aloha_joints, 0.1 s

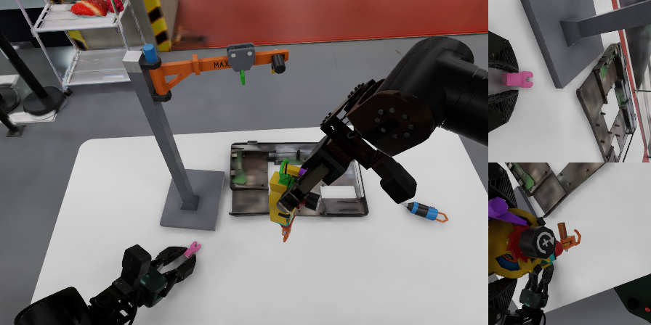R joints -104 -37 95 -88 87 -66 -25, 464 -47 258, -6 51 -86, -83 45 33, 80. L joints -22 66 -66 -106 54 0 8, 435 185 11, 67 -49 -56, -59 -81 1, 24. Camera 144 -2 845, 56 5 -82, 1 -100 -5
[-0.382, 1.158, -1.146, -1.846, 0.939, 0.006, 0.147, 0.25, -1.815, -0.647, 1.659, -1.540, 1.518, -1.151, -0.444, 0.84]

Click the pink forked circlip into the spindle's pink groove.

[-0.384, 1.158, -1.145, -1.847, 0.941, 0.009, 0.147, 0.00, -1.815, -0.647, 1.659, -1.540, 1.518, -1.151, -0.444, 0.40]
